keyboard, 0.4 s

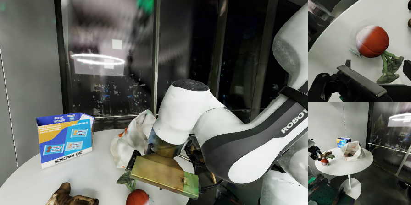R -10 312 356, -25 92 30, -96 -28 7, 87. Camera 436, 1 14 99, 100 -4 0

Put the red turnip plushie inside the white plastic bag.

-
